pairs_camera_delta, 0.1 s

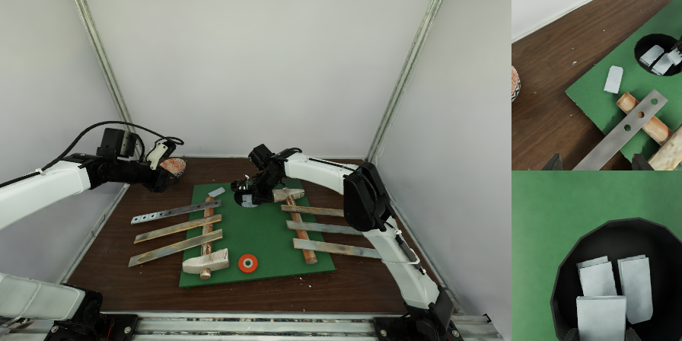R -2 105 829, -35 55 76, 2 -80 60, 29. L -268 21 692, 43 12 89, 79 42 -44, 46. Camera 665, 1 -77 -63

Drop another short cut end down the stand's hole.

R: position x=-15 y=-34 z=+11 rotation rx=+5.7 ry=-5.0 rz=+3.0 grip=-17 | L: position x=+4 y=+10 z=+12 rotation rx=-1.9 ry=+0.8 rz=-0.7 grip=+1
